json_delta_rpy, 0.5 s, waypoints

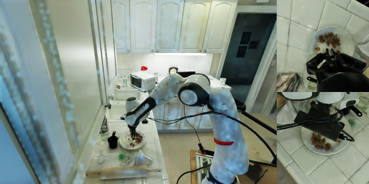R 560 -192 34, -1 -1 -100, -63 77 0, 17. Camera 286 568 792, 27 -87 -41, -96 -29 0

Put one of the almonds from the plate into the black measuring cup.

{"arm": {"position": {"x": 0.2, "y": -4.6, "z": -3.9}, "rotation": {"roll": 0.6, "pitch": -0.3, "yaw": 2.4}}}
